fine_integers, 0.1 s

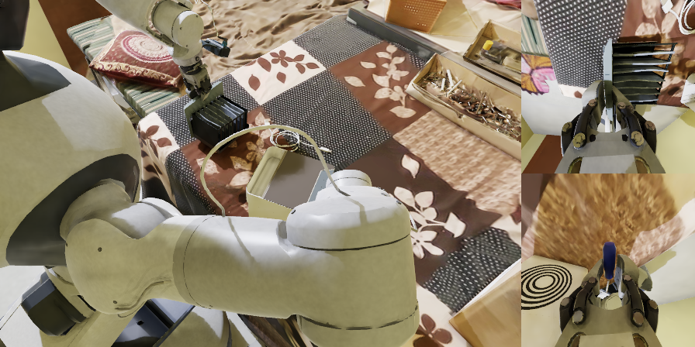R 321 -405 65, 8 -10 -99, -78 -63 0, 19. L 435 160 131, 17 0 -99, 5 -100 0, 10. Camera -41 -502 839, 44 41 -80, 68 -73 0
32146,-40479,6451,27781,-13248,1797,1946,43467,16035,13064,31293,740,2638,1022

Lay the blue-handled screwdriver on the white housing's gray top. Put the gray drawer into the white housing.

32479,-40202,9623,28293,-12204,1885,0,45609,17022,14395,31286,354,3165,0
